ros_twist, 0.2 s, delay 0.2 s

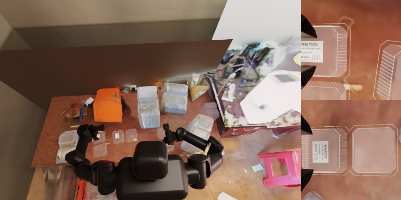R 279 -156 113, 1 0 -100, 17 -98 0, 60. L 395 515 62, 0 -1 -100, -98 -21 0, 49. Camera -36 -8 1497, 49 -1 -87, -5 -100 -2

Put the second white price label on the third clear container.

right_twist: {linear: {x: 0.000, y: 0.000, z: 0.000}, angular: {x: 0.00, y: 0.00, z: 0.00}}
right_gripper: {position: 0.061}
left_twist: {linear: {x: -0.003, y: 0.011, z: 0.129}, angular: {x: 0.00, y: 0.00, z: 0.00}}
left_gripper: {position: 0.049}
